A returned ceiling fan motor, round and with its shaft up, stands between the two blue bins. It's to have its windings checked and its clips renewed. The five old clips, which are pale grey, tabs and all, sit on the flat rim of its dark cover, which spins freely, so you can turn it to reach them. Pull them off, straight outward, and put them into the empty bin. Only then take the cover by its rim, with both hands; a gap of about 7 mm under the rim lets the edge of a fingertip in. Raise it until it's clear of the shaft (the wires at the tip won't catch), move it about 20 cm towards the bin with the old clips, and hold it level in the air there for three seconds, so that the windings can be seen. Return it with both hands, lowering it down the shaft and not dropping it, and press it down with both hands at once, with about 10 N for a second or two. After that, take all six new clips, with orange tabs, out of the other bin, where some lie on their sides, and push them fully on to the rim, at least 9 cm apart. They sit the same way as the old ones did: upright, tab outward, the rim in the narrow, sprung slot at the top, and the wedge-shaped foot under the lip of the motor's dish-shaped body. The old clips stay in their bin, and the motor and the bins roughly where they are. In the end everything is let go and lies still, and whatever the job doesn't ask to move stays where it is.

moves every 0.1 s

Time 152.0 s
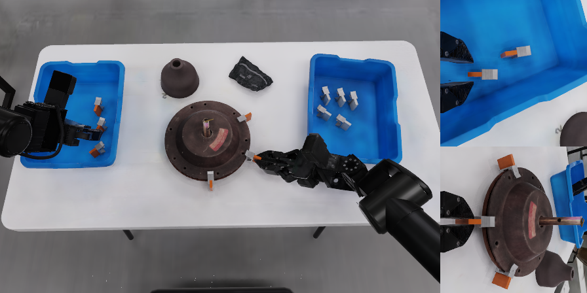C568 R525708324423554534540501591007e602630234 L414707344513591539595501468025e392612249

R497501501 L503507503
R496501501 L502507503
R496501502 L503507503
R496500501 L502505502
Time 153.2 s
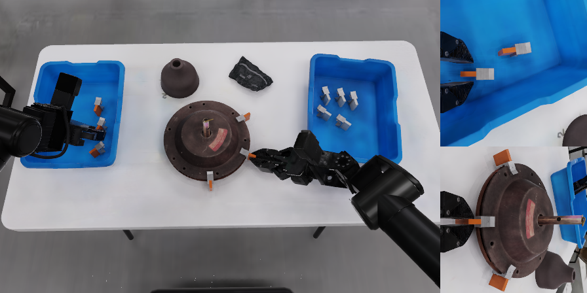C568 R522709326424555533541501591007e600631236 L415711346513591539595501468025e395614251

hold
hold
R500500500500500500519 L500500500500500500475
R500500500500500500519 L500500500500500500475
R500500500500500500516 L500500500500500500484
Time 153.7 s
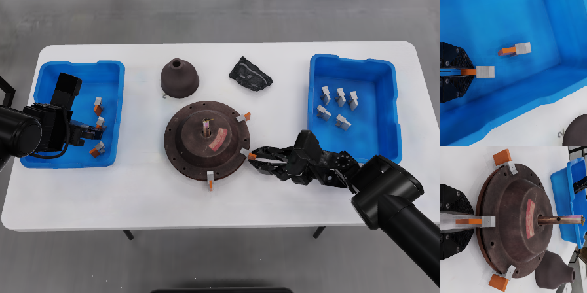C568 R522709326424555533541501591021e600631236 L415711346513591539595501468007e395614251

R500500500500500500506 L500500500500500500494
L500500500500500500494
L500500500500500500494
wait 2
R503496498 L500493499
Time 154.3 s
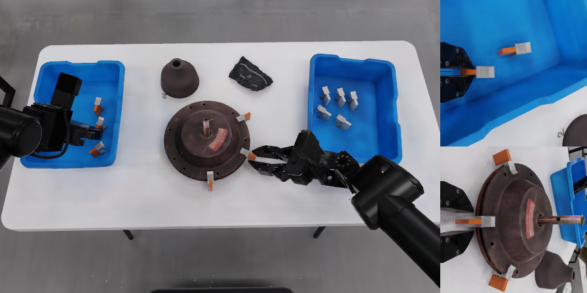C568 R522708326424555533541501591024e601631235 L415711346513591539595501468006e395613251

R507491496 L500487499
R514479494 L506472497500503500494
R517468492501500500500 L511460494500507500494
R521456492 L516452494501510500494
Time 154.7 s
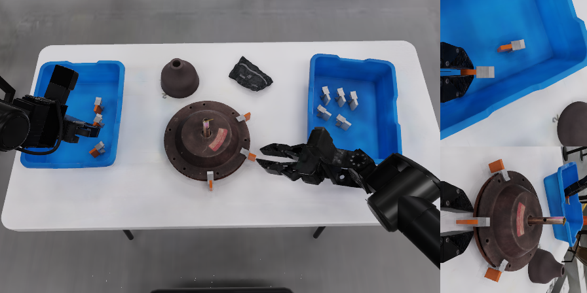C568 R527698323423555534541501591024e608626232 L417699343515592537593501462006e391609249

R523452490 L518451491501512499494
R520462492 L524463488501513499494
R515476493 L526476484500512500494
R510488494 L523488485499509500494
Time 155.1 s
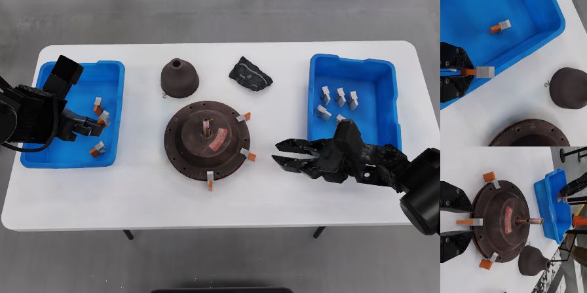C568 R534684320423554534540501591024e618617227 L426686338521591534585500448006e386603247

R506495497 L522493485500508500494
R502500498 L527498481500508500494
R501501499 L530501478500509500494e500508494
L528507478500509500494e502510494
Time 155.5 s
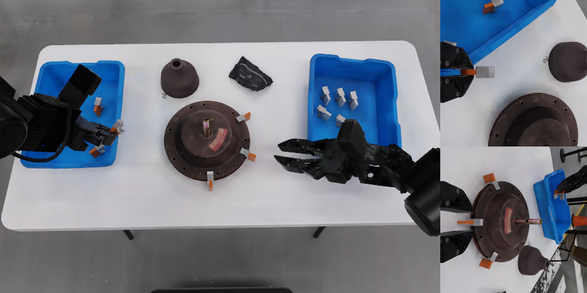C568 R535684320423555534540500591024e619616227 L436686331524591532579501438007e385603245

L530512478500510499494
L526513481499509500494
L524518481499508500494
L523523482500509499494
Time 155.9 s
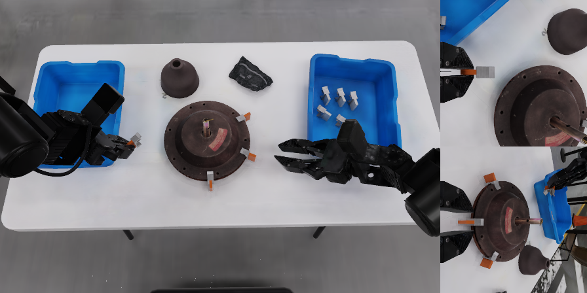C568 R535684320423555534541500591024e619616227 L444690326527591530572501430007e386606244

L522525480499509499494
L520524482499508500494
L518521486499507500494
L515518487499506500494
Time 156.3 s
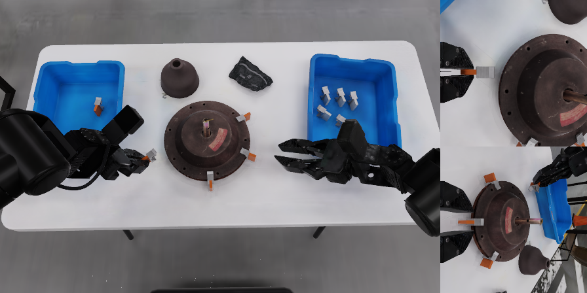C568 R535684320423555534541500591024e619616227 L452700319531591526562501422007e388610244

L511515490499505500494
L509512492499504499494
L505507495
L503507497500501500494
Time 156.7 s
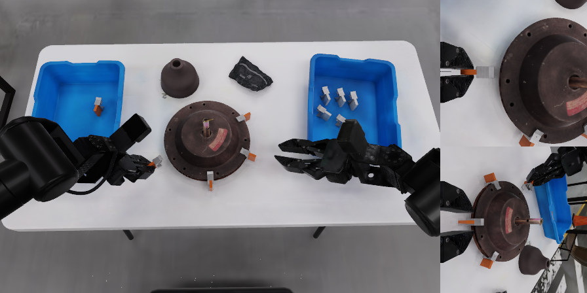C568 R535684320423555534541500591024e619616227 L455704317533591524559501419007e389611244

L504508498500502500494
L504509497
L503508498499502500494
L504508499
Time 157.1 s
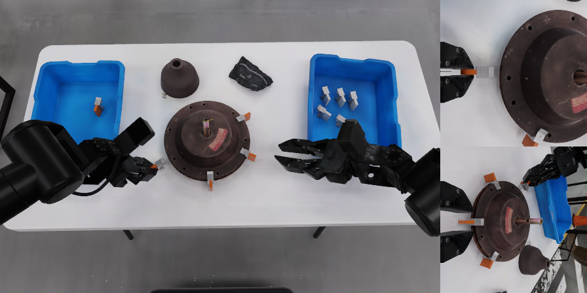C568 R535684320423555534541500591024e619616227 L456707317533591523557500418007e390612245

L504507500500502500494
L503504500
L501502499
hold
